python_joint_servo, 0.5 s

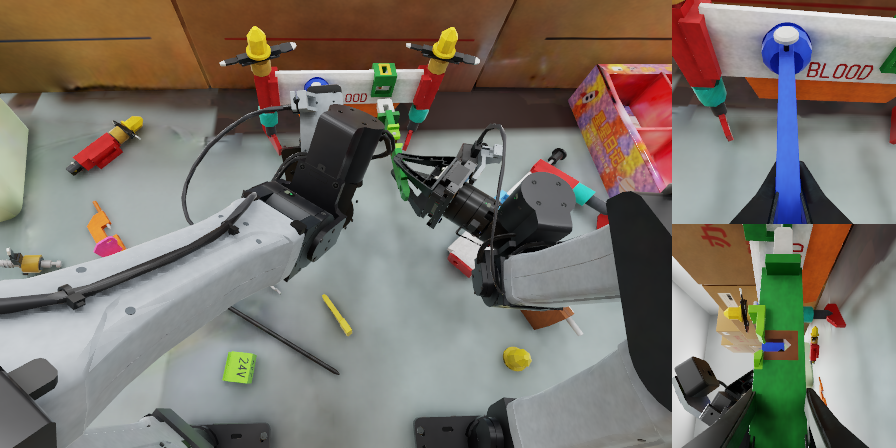R joints -6 104 24 80 -55 90, 367 -100 144, 65 76 -1, -1 0 -100, 29. L joints -35 94 54 5 -32 -23, 410 19 147, 87 4 -49, 6 -100 3, 10. Camera 80 6 553, 43 -1 -90, -3 -100 0
right.servo_j([-0.109, 1.821, 0.416, 1.393, -0.967, 1.566])
right.gripper.move(0.029)
left.servo_j([-0.612, 1.642, 0.936, 0.081, -0.565, -0.403])
left.gripper.move(0.010)

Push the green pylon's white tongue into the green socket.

right.gripper.move(0.000)
left.servo_j([-0.609, 1.641, 0.930, 0.092, -0.560, -0.398])
left.gripper.move(0.033)
